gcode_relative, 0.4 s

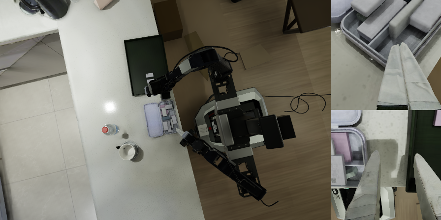R 367 -296 61, 24 2 -97, -4 -100 -3, 31. L 315 -57 21, 57 -72 -40, -79 -62 0, 0. Camera 389 -92 1234, -2 -9 -100, -97 23 0

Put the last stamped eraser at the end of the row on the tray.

T1 G91 G1 X-14.3 Y43.2 Z-3.1 A-0.1 B0.0 C-0.2 S30.5
T2 G91 G1 X0.0 Y0.0 Z-0.2
